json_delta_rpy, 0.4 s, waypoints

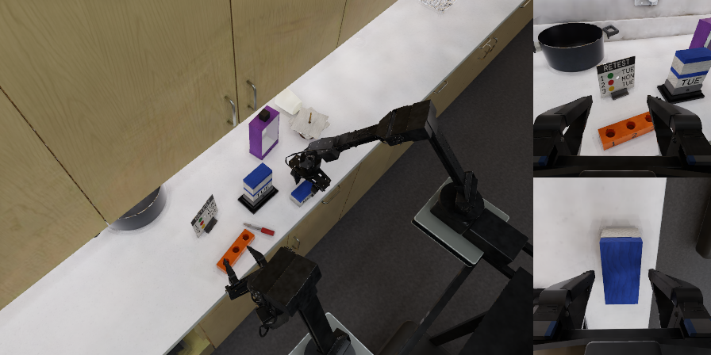R 404 -108 52, -2 -1 -100, -100 -2 2, 63. L 347 258 199, 95 -24 -21, -25 -97 1, 65. Camera 29 487 1264, 35 -37 -86, -71 -70 1

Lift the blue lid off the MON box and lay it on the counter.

{"right": {"position": {"x": -0.6, "y": 0.2, "z": 0.9}, "rotation": {"roll": -0.1, "pitch": 0.0, "yaw": 0.1}, "grip": 0.54}, "left": {"position": {"x": 0.0, "y": 0.1, "z": 0.2}, "rotation": {"roll": 0.3, "pitch": -0.5, "yaw": 0.2}}}
